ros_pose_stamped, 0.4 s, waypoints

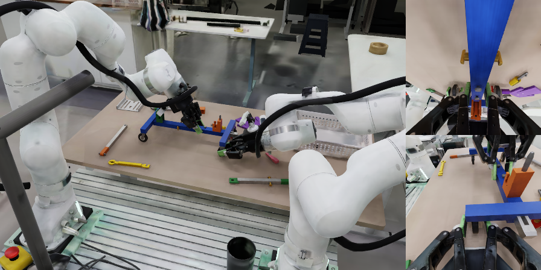R 343 -81 32, 1 90 -43, 100 -1 1, 36. L 417 31 61, 0 -50 -86, 100 -1 0, 25. Camera -731 -326 829, 80 24 -55, 29 -96 0
right_pose: {position: {x: 0.3427, y: -0.0815, z: 0.0324}, orientation: {x: -0.600, y: -0.596, z: -0.381, w: 0.374}}
right_gripper: {position: 0.0358}
left_pose: {position: {x: 0.4168, y: 0.0309, z: 0.0614}, orientation: {x: 0.684, y: 0.681, z: -0.185, w: 0.184}}
left_gripper: {position: 0.0254}

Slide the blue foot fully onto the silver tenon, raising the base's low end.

right_pose: {position: {x: 0.3434, y: -0.0831, z: 0.0321}, orientation: {x: -0.601, y: -0.596, z: -0.380, w: 0.373}}
right_gripper: {position: 0.0361}
left_pose: {position: {x: 0.4176, y: 0.0321, z: 0.0578}, orientation: {x: 0.684, y: 0.685, z: -0.176, w: 0.180}}
left_gripper: {position: 0.0002}
